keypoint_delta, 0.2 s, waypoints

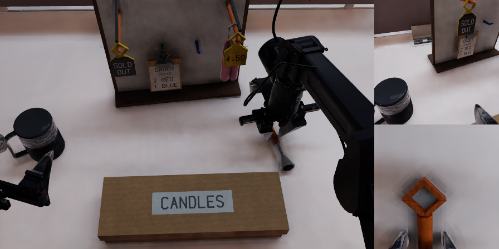R 183 708 472, -1 100 1, 98 0 20, 32. L -259 504 309, 26 27 93, 96 0 -27, 86. Camera 721, -1 82 58, 100 1 0

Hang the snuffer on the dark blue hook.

R499501501533501504471500491 L500500500504500499496500501
